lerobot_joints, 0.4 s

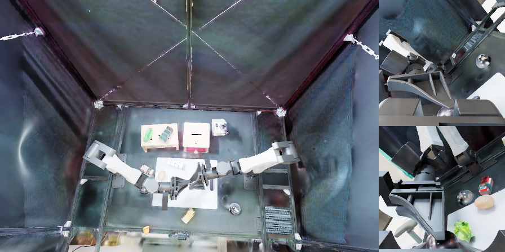R joints 15 63 19 36 0 40, -98 -39 146, -19 97 -15, 77 6 -63, 47. L joints -30 85 32 48 -27 49, -89 -23 162, 0 -100 -9, -62 7 -78, 9. Camera -277 -31 1345, 39 1 -92, 2 -100 0
{"right_j1.pos": 15.3, "right_j2.pos": 63.1, "right_j3.pos": 18.9, "right_j4.pos": 35.8, "right_j5.pos": 0.3, "right_j6.pos": 39.8, "right_grip.pos": 64, "left_j1.pos": -30.1, "left_j2.pos": 85.2, "left_j3.pos": 31.9, "left_j4.pos": 47.5, "left_j5.pos": -27.0, "left_j6.pos": 49.0, "left_grip.pos": 12}

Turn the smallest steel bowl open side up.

{"right_j1.pos": 15.2, "right_j2.pos": 63.0, "right_j3.pos": 18.9, "right_j4.pos": 35.4, "right_j5.pos": 0.4, "right_j6.pos": 39.3, "right_grip.pos": 49, "left_j1.pos": -30.1, "left_j2.pos": 85.3, "left_j3.pos": 32.0, "left_j4.pos": 47.5, "left_j5.pos": -27.0, "left_j6.pos": 49.1, "left_grip.pos": 0}
